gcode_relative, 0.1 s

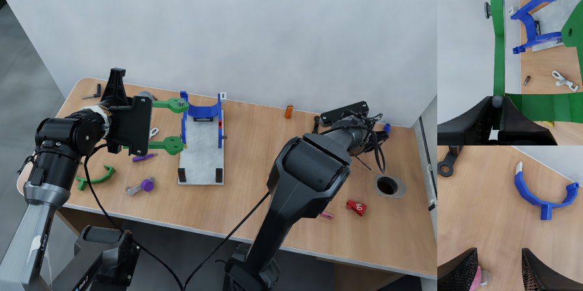R 385 -371 73, 42 -26 -87, 24 -89 38, 44. L 247 148 282, 82 -3 -57, -57 3 -82, 11. Camera -178 -117 807, 56 11 -82, 20 -98 1

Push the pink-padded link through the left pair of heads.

T1 G91 G1 X-2.9 Y1.5 Z0.5 A0.0 B0.0 C0.0 S45.2
T2 G91 G1 X0.0 Y0.0 Z0.0 A0.0 B0.0 C0.0 S0.0
